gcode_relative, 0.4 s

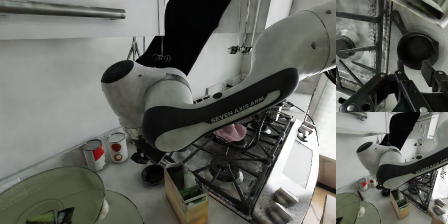R 628 294 126, 19 -35 -92, -11 92 -38, 32. Camera 274 561 503, 65 -62 -43, -69 -72 -1

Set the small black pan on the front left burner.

G91 G1 X5.1 Y19.2 Z-19.5 A1.7 B3.2 C0.4 S25.1
